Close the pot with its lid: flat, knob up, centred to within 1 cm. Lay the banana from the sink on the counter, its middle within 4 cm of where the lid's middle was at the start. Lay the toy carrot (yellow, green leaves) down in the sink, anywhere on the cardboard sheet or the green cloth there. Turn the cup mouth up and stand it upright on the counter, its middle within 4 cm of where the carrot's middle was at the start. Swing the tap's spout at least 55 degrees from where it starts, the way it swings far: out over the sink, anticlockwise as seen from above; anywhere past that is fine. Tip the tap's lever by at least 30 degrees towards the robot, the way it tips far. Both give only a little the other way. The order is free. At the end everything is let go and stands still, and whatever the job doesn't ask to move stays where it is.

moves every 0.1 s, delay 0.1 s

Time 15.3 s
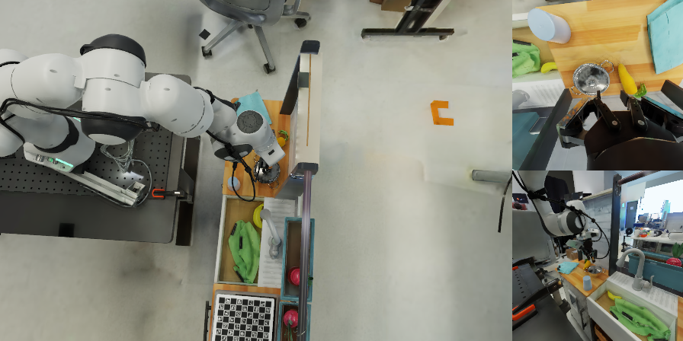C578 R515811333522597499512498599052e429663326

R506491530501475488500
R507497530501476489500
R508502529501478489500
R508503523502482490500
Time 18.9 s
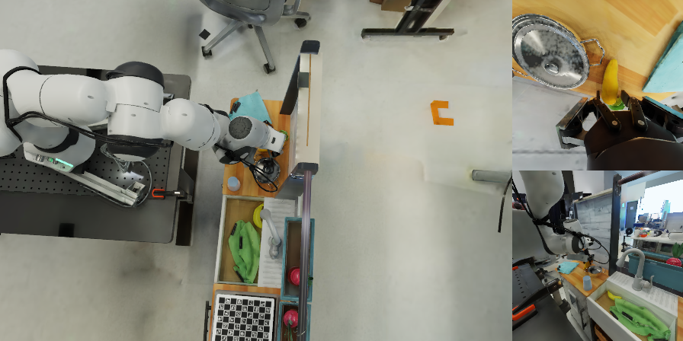C578 R522826350538591516465499594053e434683323

R503502500498498500500
R501501500498498500460
R500501500498498501460
R499501500498498501460
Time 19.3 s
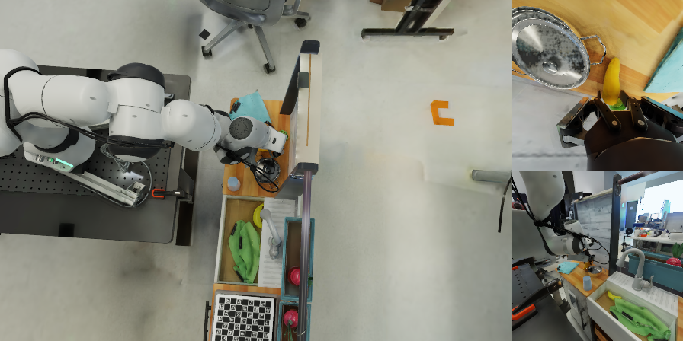C578 R523826350538591516464499593045e434684323

R499501500499499501460
R499501500499499501469
R499502500499500501475
R499501500500500501475
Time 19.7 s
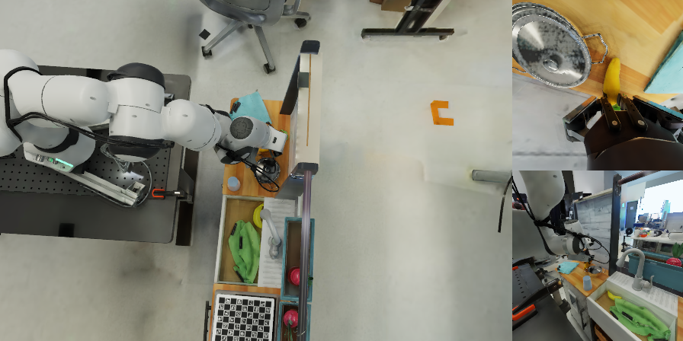C578 R523826350538591516462500593026e434684323

R499501500500500501475
hold
hold
hold
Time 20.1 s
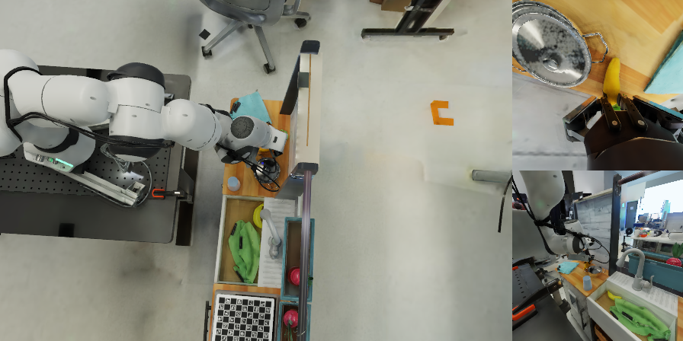C578 R524826350538591515462500592026e434684323

hold
R491487500500503501490
R483473501500506501490
R474456497499510503490
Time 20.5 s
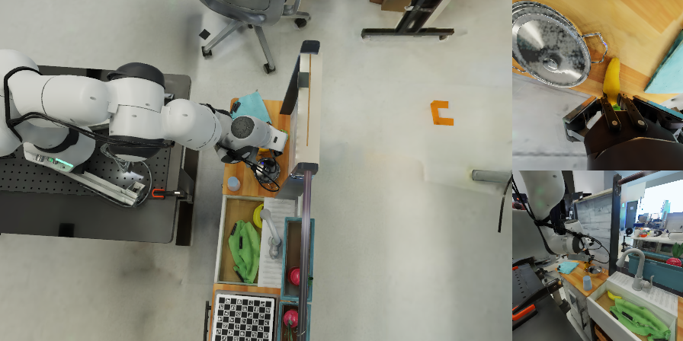C578 R523826350537592515463500593026e434683324

R468440493499514505490
R465429484499519508490
R462424475499522511490
R466441476499517509490
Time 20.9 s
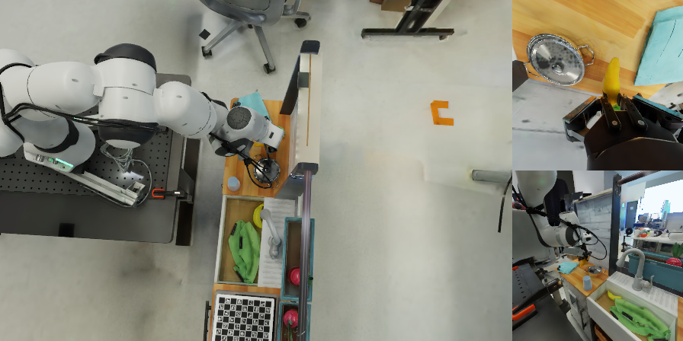C578 R518815350534593511475498597026e432671327

R464448470499519509490
R462456465500522509490
R462465458500524509490
R465470453500524507490
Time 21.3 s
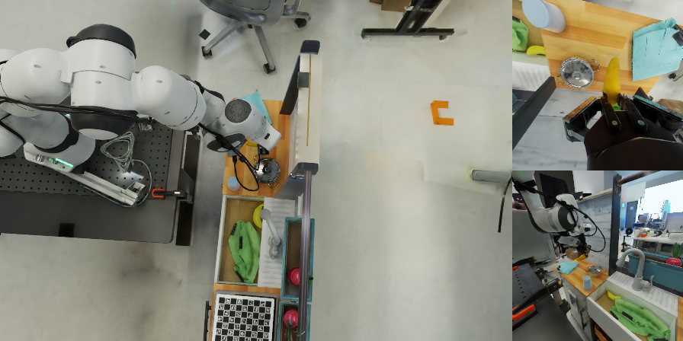C578 R511803342526596505493497600026e426655327

R470475457500521505490
R472482456500520504490
R473487455500520503490
R475490454500520502490
